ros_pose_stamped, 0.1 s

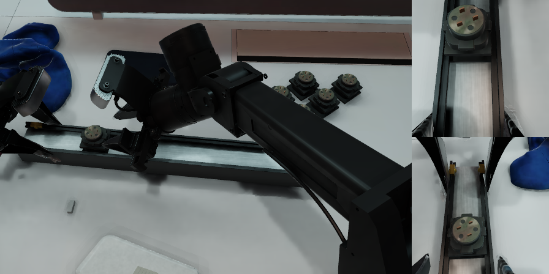R 463 132 75, 11 81 -58, 99 -14 -1, 55. L 473 249 39, -7 -70 -71, -100 9 1, 54. Camera 80 -13 593, 58 1 -81, 2 -100 0
right_pose: {position: {x: 0.4629, y: 0.1324, z: 0.0751}, orientation: {x: -0.672, y: -0.582, z: -0.344, w: 0.303}}
right_gripper: {position: 0.0550}
left_pose: {position: {x: 0.4732, y: 0.2489, z: 0.0389}, orientation: {x: 0.623, y: -0.682, z: 0.254, w: 0.287}}
left_gripper: {position: 0.0540}

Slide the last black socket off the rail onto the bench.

right_pose: {position: {x: 0.4621, y: 0.1675, z: 0.0624}, orientation: {x: -0.664, y: -0.591, z: -0.337, w: 0.310}}
right_gripper: {position: 0.0553}
left_pose: {position: {x: 0.4734, y: 0.2489, z: 0.0389}, orientation: {x: 0.623, y: -0.682, z: 0.254, w: 0.287}}
left_gripper: {position: 0.0127}
